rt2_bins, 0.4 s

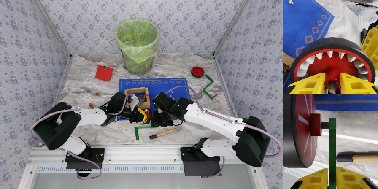R 139 -68 108, -2 40 -92, 0 -92 -40, 8. L 191 -14 98, 0 -91 -41, -79 -25 57, 17. Camera -112 -2 853, 50 0 -87, 0 -100 -1

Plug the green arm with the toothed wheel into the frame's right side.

0 128 128 128 128 128 128 255 128 123 126 128 128 128 255
